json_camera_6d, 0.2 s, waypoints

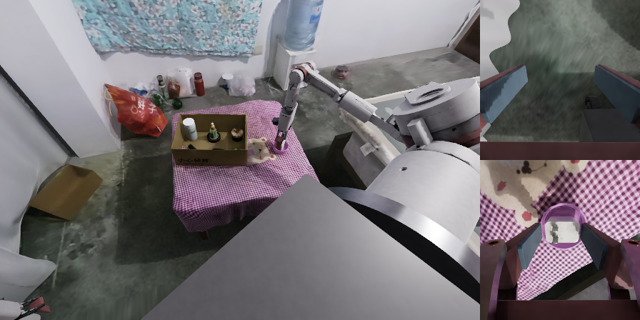R 180 -76 992, -1 61 79, 46 -70 54, 51. L -610 475 672, 0 59 80, 75 -53 40, 78. Base. Head -42 51. Camera 781, 0 -62 -79
{"right": {"position": [0.180, -0.076, 0.992], "rotation": [-0.886, -0.372, 0.278, 0.464, -0.699, 0.544], "gripper": 0.051}, "left": {"position": [-0.610, 0.475, 0.672], "rotation": [-0.664, -0.602, 0.444, 0.747, -0.534, 0.396], "gripper": 0.078}, "base": [0.000, 0.000, 0.000], "head": [-0.732, 0.893]}

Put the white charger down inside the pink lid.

{"right": {"position": [0.187, -0.099, 0.954], "rotation": [-0.880, -0.381, 0.285, 0.476, -0.692, 0.543], "gripper": 0.051}, "left": {"position": [-0.610, 0.475, 0.672], "rotation": [-0.663, -0.602, 0.444, 0.748, -0.532, 0.396], "gripper": 0.078}, "base": [0.000, 0.000, 0.000], "head": [-0.730, 0.891]}
